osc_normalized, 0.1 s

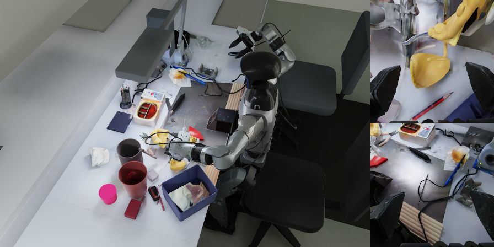R 165 -350 233, 69 41 -60, 49 -87 -4, 82. L 261 208 58, 9 -40 -91, -100 -3 -9, 80. Camera 12 896 1125, 20 -62 -76, -95 -31 0

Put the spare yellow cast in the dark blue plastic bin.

[0.000, 0.000, 0.000, 0.000, 0.000, 0.000, -1.00, 0.000, 0.000, 0.000, 0.003, -0.002, -0.001, -0.96]
